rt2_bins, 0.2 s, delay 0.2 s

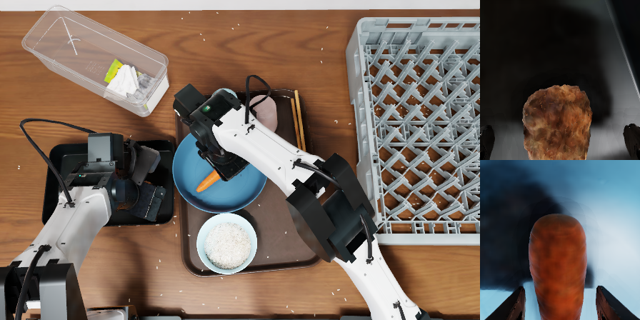R 339 70 28, -2 -1 -100, -75 -66 2, 44. L 274 245 32, 24 -10 -97, -35 -94 1, 81. Camera 49 30 889, 33 1 -94, 0 -100 -1

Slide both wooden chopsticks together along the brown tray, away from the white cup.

0 131 130 139 128 127 139 139 127 129 141 124 125 122 40
